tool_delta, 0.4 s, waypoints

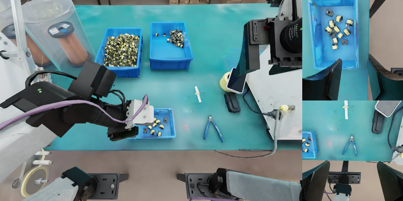R 268 242 226, 0 88 48, 100 -1 2, 86. L -62 399 121, 66 75 1, 0 1 -100, 46. Camera 550, -1 87 49, 100 1 0

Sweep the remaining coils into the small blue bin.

R500500500500500500501 L498505499498499498501
